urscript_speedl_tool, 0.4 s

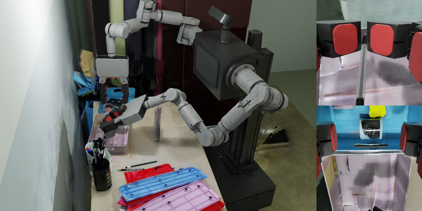R -256 1135 1709, 0 100 0, 100 0 -4, 106. L -306 1145 1494, -83 53 17, 23 5 97, 2. Camera 1261, 0 56 83, 100 0 0

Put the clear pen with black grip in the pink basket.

speedl(in_tool([0.000, 0.000, 0.000, 0.00, 0.00, 0.00]), a=5) # right
rq_move(1) # right
speedl(in_tool([-0.047, 0.003, 0.029, 0.00, 0.00, 0.00]), a=5) # left
rq_move(255) # left
